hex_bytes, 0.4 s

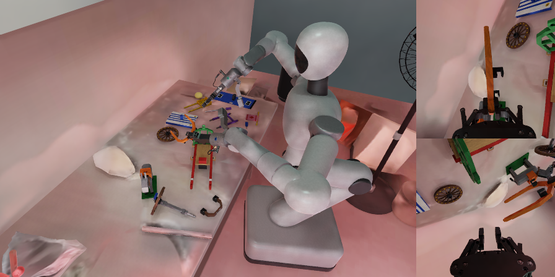R -16 727 1079, -69 68 -23, -11 -41 -90, 19. L -78 772 878, -74 41 53, 59 78 23, 10. Camera 1016, 0 66 75, 100 0 0

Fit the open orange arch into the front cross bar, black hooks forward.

800800800800800800B798397FD80E6F9703B4BFFF
